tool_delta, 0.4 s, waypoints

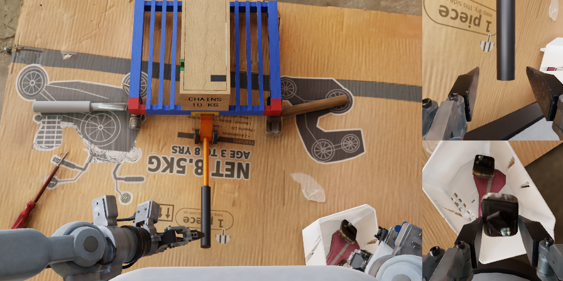R 298 1034 11, 7 99 12, 88 0 -47, 37. L -40 1098 67, 62 78 11, 75 -63 19, 49. Camera 1219, 0 97 25, 100 0 0

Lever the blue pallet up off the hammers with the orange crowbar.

R492501554500500500463 L500503535500499499458
